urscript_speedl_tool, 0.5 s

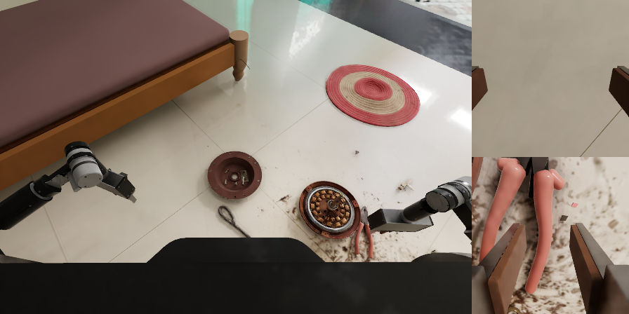R 507 818 211, 1 100 0, 100 -1 -5, 26. L -411 777 326, 0 100 -1, 92 0 -38, 73. Base. Camera 878, 0 84 54, 100 0 0

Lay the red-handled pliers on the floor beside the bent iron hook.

speedl(in_tool([-0.014, -0.010, 0.082, 0.01, -0.01, -0.04]), a=5) # right
rq_move(163) # right
speedl(in_tool([0.000, 0.000, 0.000, 0.00, 0.00, 0.00]), a=5) # left
rq_move(1) # left
set_base([0.000, 0.000, 0.000])
